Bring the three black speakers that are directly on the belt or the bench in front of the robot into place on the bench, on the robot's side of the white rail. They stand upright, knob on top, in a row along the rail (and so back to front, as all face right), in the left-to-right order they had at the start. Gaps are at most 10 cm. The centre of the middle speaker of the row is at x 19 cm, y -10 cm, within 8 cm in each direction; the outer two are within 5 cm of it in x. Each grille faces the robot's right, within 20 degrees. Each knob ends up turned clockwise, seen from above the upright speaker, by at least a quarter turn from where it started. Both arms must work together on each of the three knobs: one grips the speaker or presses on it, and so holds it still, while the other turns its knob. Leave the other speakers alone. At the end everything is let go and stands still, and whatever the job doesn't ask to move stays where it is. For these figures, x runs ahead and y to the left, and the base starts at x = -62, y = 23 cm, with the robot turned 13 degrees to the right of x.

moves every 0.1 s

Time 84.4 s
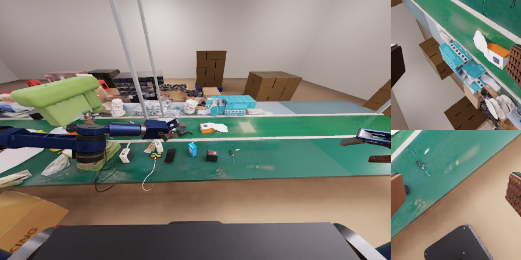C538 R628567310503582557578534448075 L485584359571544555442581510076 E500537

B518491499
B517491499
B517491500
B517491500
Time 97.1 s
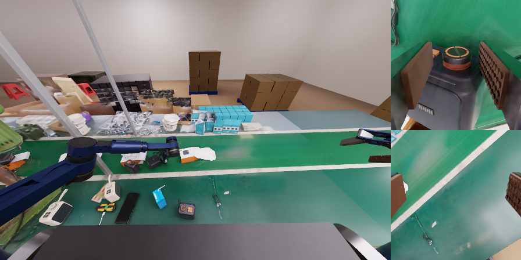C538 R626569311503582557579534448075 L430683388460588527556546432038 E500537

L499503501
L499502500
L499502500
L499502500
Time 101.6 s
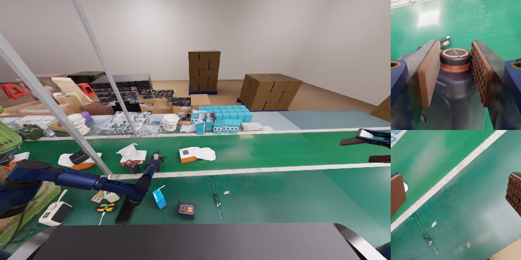C538 R626569311503582557579534448075 L430665383489548587598518503025 E500537

L496499490508500496490
L495500491508500497490
L495499491510500496490
L495501490509500496490
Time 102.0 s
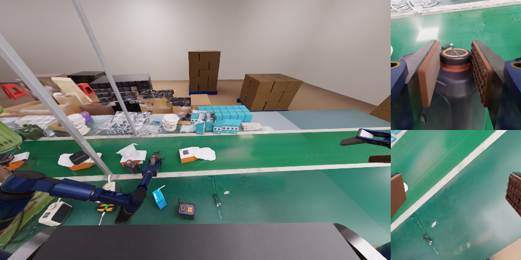C538 R626569311503582557579534448075 L428665380491537592599512505025 E500537

L498501494505500498490
L498500495504500499490
L498499495506500497490
L498500496504500498521
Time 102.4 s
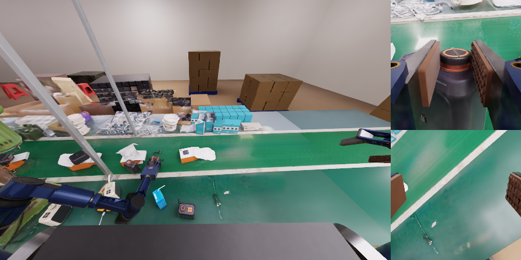C538 R626569311503582557579534448075 L427665377492529595600507506025 E500537

L500501498501500500521
L500500500500500500519
L500499500500501500505
hold
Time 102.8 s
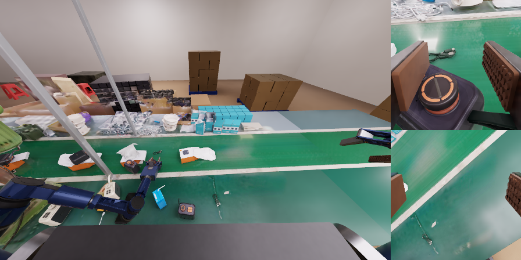C538 R626569311503582557579534448075 L426665377492528596600507506044 E500537

hold
hold
L500494500498498499500
L500488500495497497500
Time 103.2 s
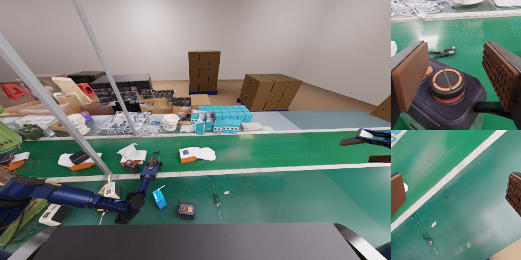C538 R626569311503582557579534448075 L427664377491531595600506508044 E500537

L501485501494497497500
L500485501494496497500
L501485501495496496500
L501490501497498498500
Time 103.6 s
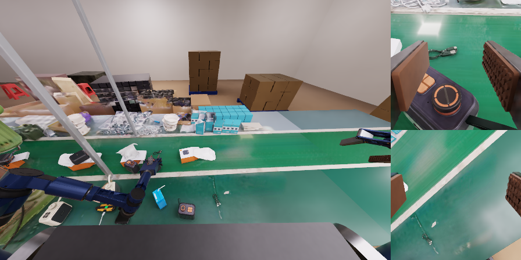C538 R626569311503582557579534448075 L427658377488539591599502513044 E500537

L500496501
hold
hold
hold
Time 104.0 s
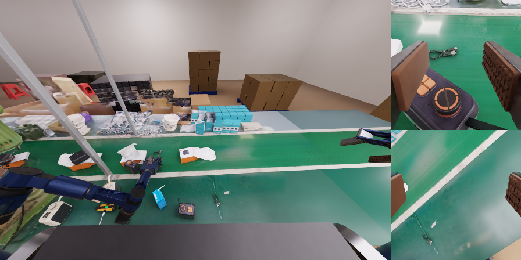C538 R626569311503582557579534448075 L427658377487539591599502513044 E500537

L498500499494496497526
L497501499488492493526
L498499501487492492518
L497498501487491492500
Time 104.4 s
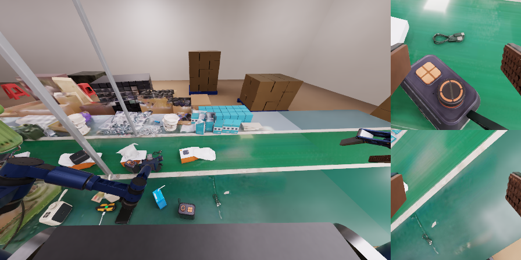C538 R626569311503582557579534448075 L425659376483553583597497522069 E500537

L497497501487491492500
L497497501487491492500
L496498501487491492500
L497497501487491492500
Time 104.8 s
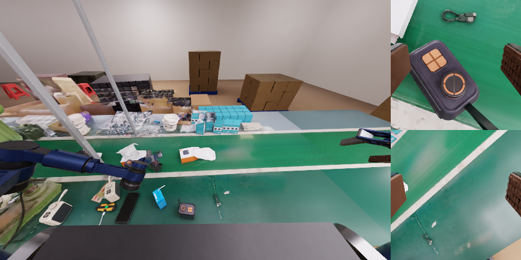C538 R626569311503582557579534448075 L423659375480573565592491539069 E500537

L497497501487491492500
L497497502487491492500
L496498502487490492500
L496498502488491493500
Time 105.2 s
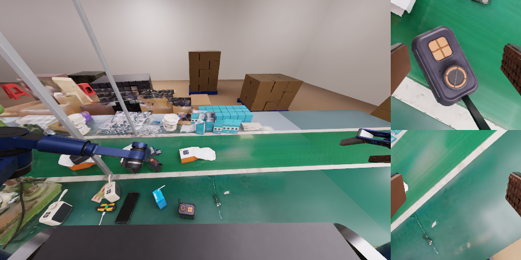C538 R626569311503582557579534448075 L422660375482587546584490553069 E500537

L498497502493495496500
L498498501494495496500
L498500499491494495500
L497498501492494495500
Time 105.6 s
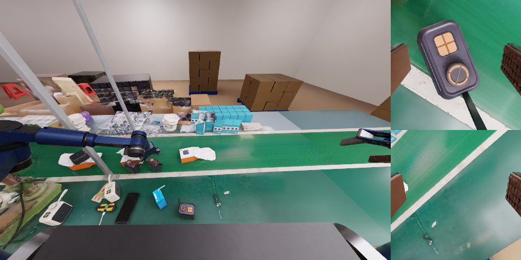C538 R626569311503582557579534448075 L421660374485593534579491561069 E500537

L498498501493494495500
L498499500492494495500
L498499501491494495500
L498499502495496497500
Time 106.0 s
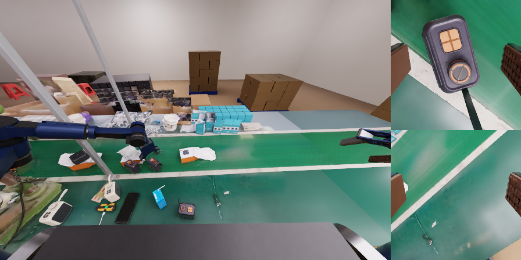C538 R626569311503582557579534448075 L420660374489597522573493568069 E500537

L499499501495496497500
L499500499492495495500
L498499500492494495500
L498499501495496497500
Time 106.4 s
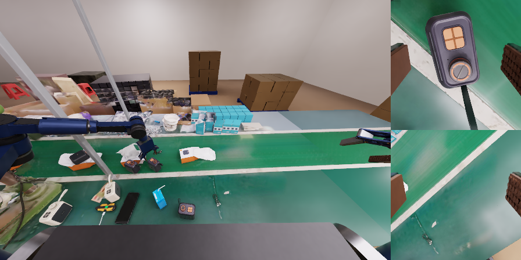C538 R626569311503582557579534448075 L420659374494599512568496573069 E500537

L499500501494496497500
L499500499492495495500
L499499500492494495500
L498499501495496497500
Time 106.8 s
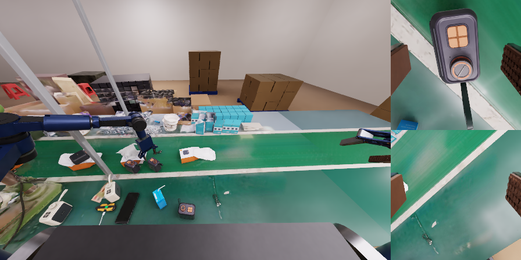C538 R626569311503582557579534448075 L419659374500600501562500578069 E500537

hold
hold
hold
hold
L501506498500498500500
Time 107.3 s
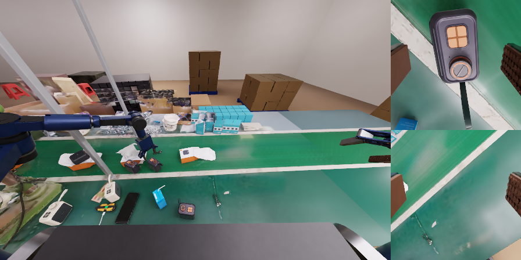C538 R626569311503582557579534448075 L419660374500600500561500579069 E500537

L503512497500496500500
L503514496500495500500
L503514496500495500500
L503514496499495500500
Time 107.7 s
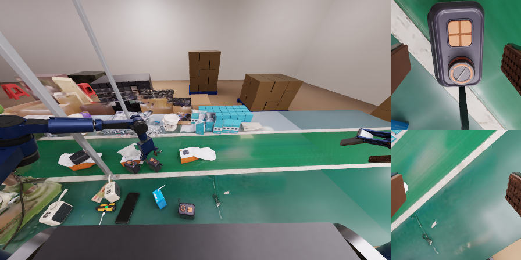C538 R626569311503582557579534448075 L420664373500600500556500583069 E500537

L503514496499495500500
L502509498
L500509498
L500512499
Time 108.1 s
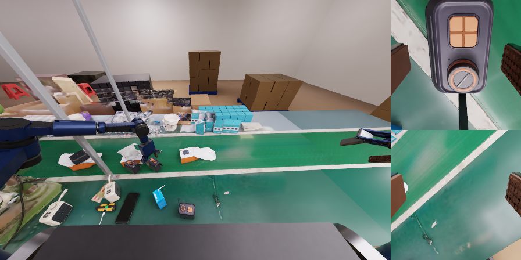C538 R626569311503582557579534448075 L421669372500600499553500585069 E500537

L500515500
L500514500
L500513499
L500509499
